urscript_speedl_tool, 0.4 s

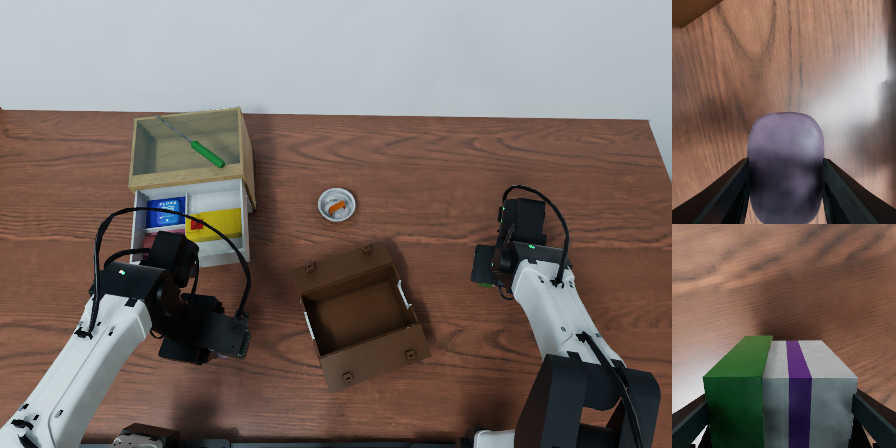R 305 792 309, 22 92 33, 96 -14 -26, 64. L -211 758 167, 23 97 -6, -19 -2 -98, 44. Camera 879, -1 89 46, 100 1 0

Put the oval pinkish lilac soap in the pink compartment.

speedl(in_tool([0.020, -0.010, 0.001, -0.14, 0.16, -0.29]), a=5) # right
rq_move(191) # right
speedl(in_tool([-0.078, -0.057, -0.067, 0.08, -0.01, -0.19]), a=5) # left
rq_move(255) # left
